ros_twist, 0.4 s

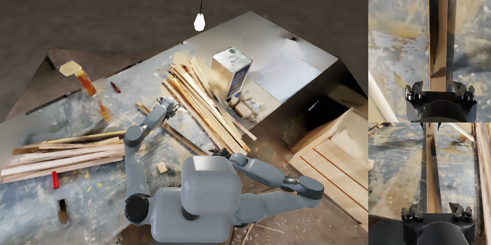R 412 -139 47, 43 50 -75, 76 -64 0, 76. L 683 183 48, 11 13 -99, -77 64 -1, 77. Camera -86 39 1273, 53 -1 -85, 1 -100 2

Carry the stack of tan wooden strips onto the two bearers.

right_twist: {linear: {x: -0.001, y: 0.001, z: -0.032}, angular: {x: 0.00, y: -0.01, z: 0.00}}
right_gripper: {position: 0.062}
left_twist: {linear: {x: 0.001, y: -0.001, z: -0.032}, angular: {x: -0.01, y: -0.01, z: 0.00}}
left_gripper: {position: 0.062}
